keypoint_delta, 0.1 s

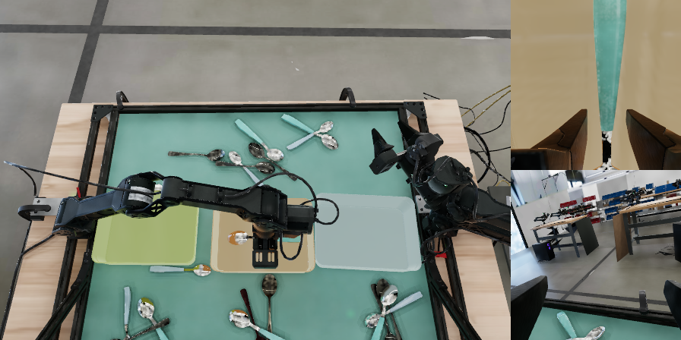R 303 820 478, -43 -1 90, 87 26 42, 80. L 3 986 262, 1 100 1, -1 1 -100, 27. Camera 1016, -2 91 42, 100 2 0

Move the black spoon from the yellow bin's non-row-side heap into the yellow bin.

L499484500499500496500500505
